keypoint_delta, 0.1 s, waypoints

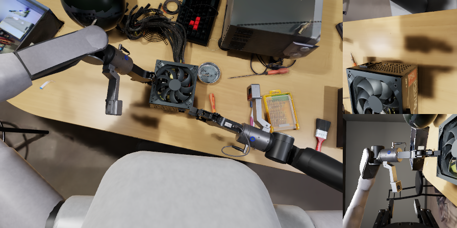R 66 627 126, -93 0 37, 0 100 1, 38. L -66 738 255, 49 87 -5, -86 49 15, 12. Camera 834, 0 98 19, 100 0 0

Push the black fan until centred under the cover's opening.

R500499498501496503501505502 L500504500510494498490506502
